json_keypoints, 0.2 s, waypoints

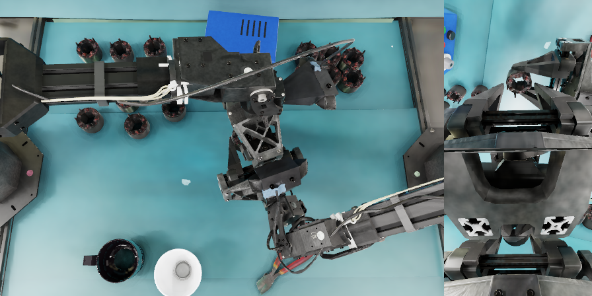R 57 -40 90, 92 33 -23, 34 -94 -1, 44. L 58 -41 118, 0 0 -100, -94 -34 0, 56. Camera -129 3 677, 28 0 -96, 0 -100 0
{"right": {"points": [-52.5, -79.4, 117.1, 46.6, -9.8, 90.1, 68.1, -69.7, 89.2]}, "left": {"points": [58.5, -41.1, 237.6, 22.7, -54.3, 117.6, 94.1, -28.3, 117.6]}}

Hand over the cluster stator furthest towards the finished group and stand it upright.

{"right": {"points": [-56.7, -87.3, 98.9, 46.5, -29.1, 71.0, 60.0, -66.6, 71.3]}, "left": {"points": [65.1, -32.8, 264.6, 29.2, -48.1, 144.8, 101.4, -21.9, 144.4]}}
